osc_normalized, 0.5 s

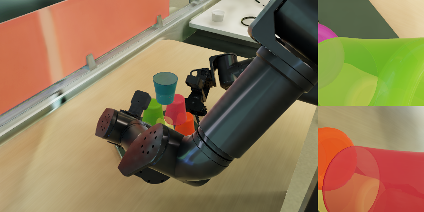R 338 -68 49, -6 80 -59, 100 7 -1, 75. L 431 44 49, 6 -66 -75, -100 -7 -2, 74. Camera -24 696 762, 42 -69 -58, -85 -52 0

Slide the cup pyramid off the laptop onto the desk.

[-0.374, 0.209, -0.001, 0.000, 0.000, 0.000, -0.09, -0.375, 0.215, -0.002, -0.005, -0.006, 0.003, -0.10]
